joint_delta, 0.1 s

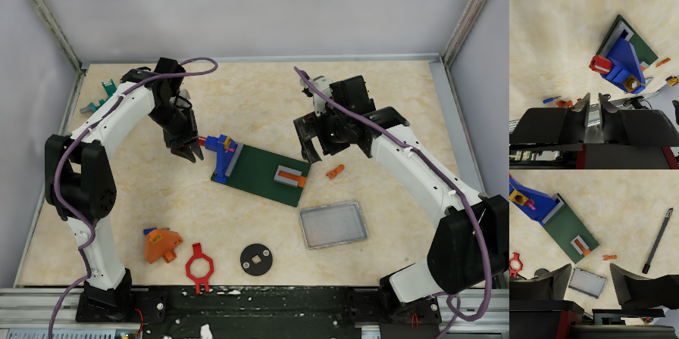R joints 22 83 69 -37 -8 -6, 333 -150 167, 50 37 -78, 52 -85 -6, 80. L joints -16 112 95 -65 16 -29, 341 144 116, 5 -30 -95, 20 -93 30, 17. Camera -167 -35 953, 49 4 -87, 1 -100 -4

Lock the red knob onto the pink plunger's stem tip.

R450482543362590561506 L398359277814336660484
